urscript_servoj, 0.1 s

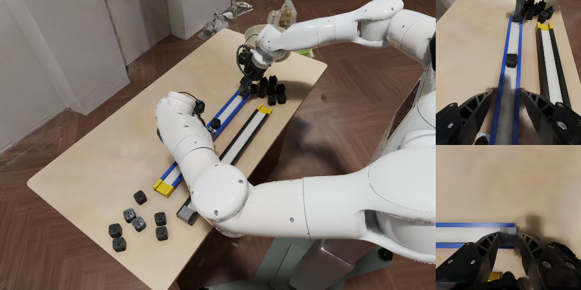R joints -17 -44 -4 -68 110 44 -26, 571 -284 39, 37 3 -93, 7 -100 0, 33. L joints 26 -66 -15 -57 -22 28 -54, 541 28 67, 11 -51 -86, -98 -18 -2, 51. Camera 117 498 799, 37 -50 -78, -80 -60 0
servoj([-0.2969, -0.7694, -0.0761, -1.1834, 1.9153, 0.7654, -0.4513]) # right
rq_move(156) # right
servoj([0.4598, -1.1554, -0.2666, -0.9954, -0.3794, 0.4841, -0.9507]) # left
rq_move(103) # left

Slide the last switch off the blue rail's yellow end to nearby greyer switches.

rq_move(199) # right
servoj([0.4469, -1.1991, -0.2592, -0.9561, -0.3737, 0.4670, -0.9585]) # left
rq_move(101) # left
